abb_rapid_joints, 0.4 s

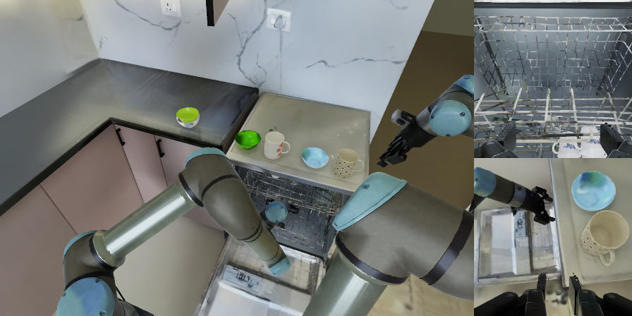R joints 70 -63 64 -86 -71 76, 697 -319 -427, 3 34 -94, 99 -11 0, 26. L joints 46 -26 93 -193 -61 327, 726 -25 -842, 70 0 -71, 0 100 0, 88. Camera -83 -106 199, 68 26 -69, 36 -93 0
T_ROB_R: MoveAbsJ [70.4,-63.0,63.7,-85.8,-70.8,76.1], vmax, fine, tool0;
T_ROB_R: g_MoveTo 26.4;
T_ROB_L: MoveAbsJ [46.1,-25.9,92.5,-193.0,-61.3,326.6], vmax, fine, tool0;
T_ROB_L: g_MoveTo 87.6;

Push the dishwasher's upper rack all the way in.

T_ROB_L: MoveAbsJ [44.9,-28.4,95.9,-193.7,-60.6,325.5], vmax, fine, tool0;
